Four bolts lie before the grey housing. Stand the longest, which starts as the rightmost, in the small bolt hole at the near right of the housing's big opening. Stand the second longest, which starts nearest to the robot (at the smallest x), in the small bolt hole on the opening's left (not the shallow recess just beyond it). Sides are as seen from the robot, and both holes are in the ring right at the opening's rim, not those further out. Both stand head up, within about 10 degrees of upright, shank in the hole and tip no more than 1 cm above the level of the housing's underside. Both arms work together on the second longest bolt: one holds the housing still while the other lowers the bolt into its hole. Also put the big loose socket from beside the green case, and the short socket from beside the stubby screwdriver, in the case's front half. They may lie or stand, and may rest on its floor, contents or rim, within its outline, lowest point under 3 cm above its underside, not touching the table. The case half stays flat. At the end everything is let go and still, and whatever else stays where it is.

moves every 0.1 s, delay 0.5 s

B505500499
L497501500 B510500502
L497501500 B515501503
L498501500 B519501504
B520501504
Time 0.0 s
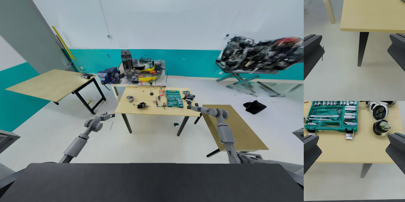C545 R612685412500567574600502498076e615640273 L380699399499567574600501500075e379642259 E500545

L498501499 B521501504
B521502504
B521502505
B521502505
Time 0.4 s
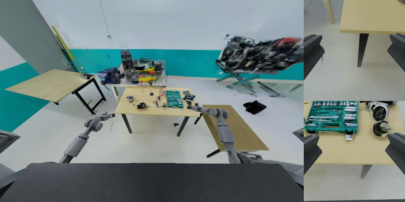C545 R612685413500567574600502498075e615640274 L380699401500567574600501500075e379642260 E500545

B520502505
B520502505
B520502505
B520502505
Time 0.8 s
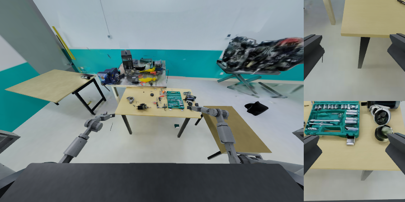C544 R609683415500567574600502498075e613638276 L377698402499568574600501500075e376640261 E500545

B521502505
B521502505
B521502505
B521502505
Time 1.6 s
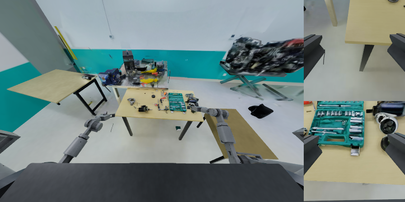C545 R612685415499567574600502499075e617640275 L381700400499568574600501501075e381642259 E500545

B521502505
B521502505
B521502505
B521503505
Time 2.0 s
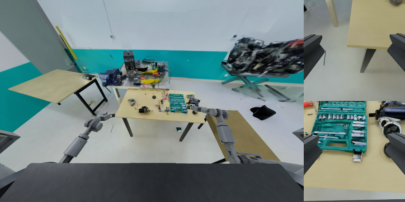C546 R611694412499567574600502499075e616648272 L380708397499568574600501501075e379650256 E500545

B521503505
B520502505
B520502505
B520502505
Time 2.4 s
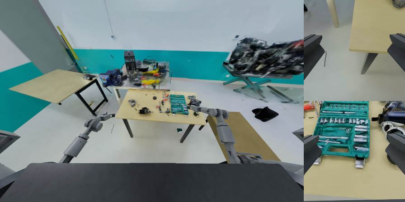C545 R610686414500567574600502498075e614641275 L379701401499568574600501500075e377643260 E500545

B521502505
B521502505
B521502505
B521502505
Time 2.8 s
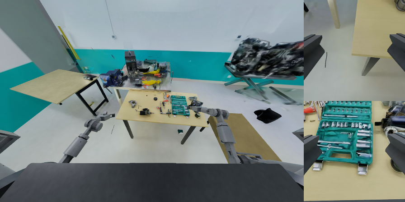C545 R612684412500567574600502498075e615639273 L380699399499568574600501500075e379641259 E500545

B521502505
B520502505
B520502505
B520502505
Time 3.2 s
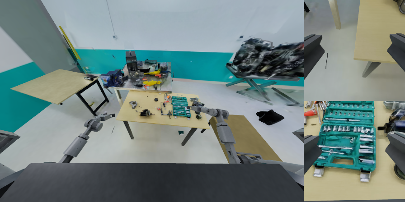C545 R614690413499567574600502499075e619645274 L383705398499568574600501501075e383647257 E500545

B520502505
B521502505
B521502505
B521502505
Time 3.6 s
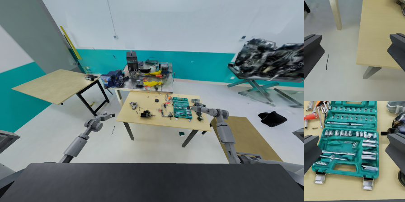C545 R607683415500567574600502498075e611638275 L376698401499568574600501500075e374640260 E500545

B521502505
B521502505
B521502505
B521502505
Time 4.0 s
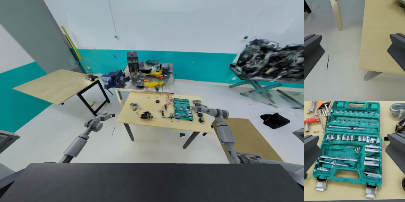C545 R612687413500567574600502498075e615642274 L381702401500568574600501500075e379644260 E500545

B520502505
B520502505
B520502505
B520502505
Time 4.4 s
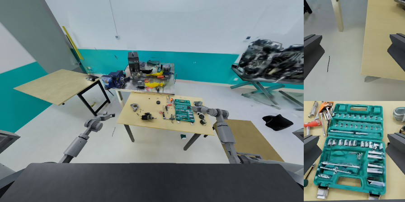C544 R612685417499567574600502500075e618640277 L380700400498568574600501502075e381642259 E500545

B521502506
B521502505
B521502505
B521502505
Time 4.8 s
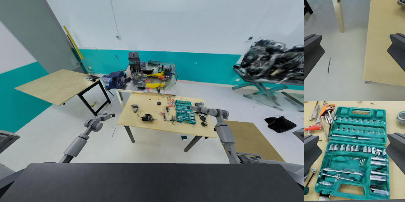C545 R605683410500567574600502498075e609637271 L373697397499568574600501500075e372639256 E500545

B521502505
B521502505
B521502505
B520502505
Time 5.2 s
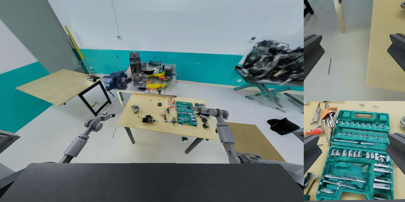C545 R611682412500567574600502498075e616637273 L380697399499568574600501500075e379639258 E500545

B520502505
B520502505
B520502505
B521502505
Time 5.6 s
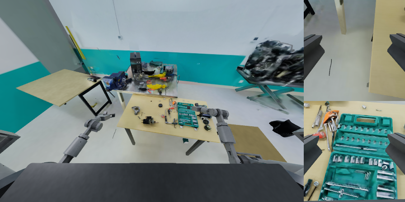C544 R616685417500567574600502498075e620640278 L384699404499568574600501500075e383641263 E500545

B521502505
B521502505
B521502505
B521502505
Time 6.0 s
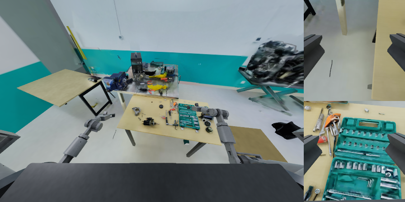C545 R610687412499567574600502499075e615641272 L379701397499568574600501501075e379643256 E500545

B521502505
B521502505
B520502505
B520502505
